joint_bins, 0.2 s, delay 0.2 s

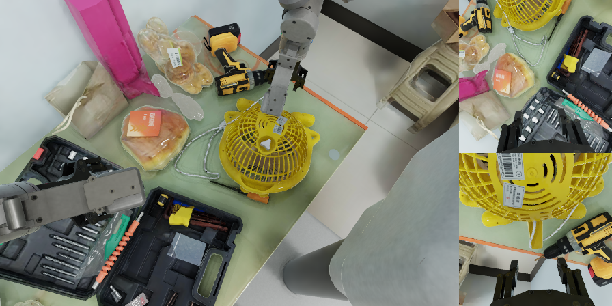R joints 111 43 -131 -112 15 40 60, 369 -226 172, 10 -18 -98, 92 39 2, 54. L joints -128 69 127 -102 -30 -15 -66, 409 218 321, 11 -49 -86, -74 54 -40, 49. Camera 175 201 758, 27 -31 -91, -76 -65 0

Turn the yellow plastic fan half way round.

117 124 125 136 122 118 119 187 128 128 128 128 128 128 128 177
